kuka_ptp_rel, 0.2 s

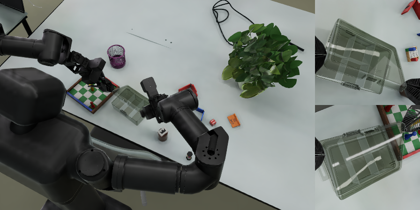R joints 79 -109 -69 -126 -85 46 9, 375 -161 114, 16 51 -84, 84 -52 -15, 0. L joints -81 51 -89 -121 58 48 -17, 415 31 111, 16 -57 -81, -98 -15 -9, 0. Camera -166 -492 1236, 46 23 -86, 44 -90 0

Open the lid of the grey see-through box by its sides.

R: PTP_REL {A1 -1.66, A2 -5.16, A3 -0.78, A4 9.07, A5 -3.57, A6 4.49, A7 8.80}
L: PTP_REL {A1 -3.24, A2 -5.14, A3 0.82, A4 8.16, A5 3.73, A6 4.43, A7 -7.67}
